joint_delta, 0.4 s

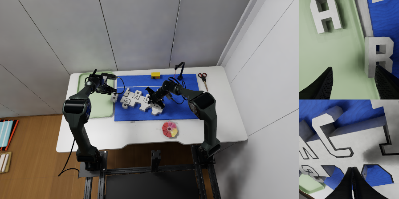R joints 28 119 -75 37 40 49, 339 -17 75, 6 49 -87, -71 -59 -38, 0. L joints -6 112 -76 1 44 6, 419 263 97, 23 -1 -97, -22 -97 -4, 50. Camera -169 14 1057, 47 -3 -88, -6 -100 0

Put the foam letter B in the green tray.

L447482539559468412512
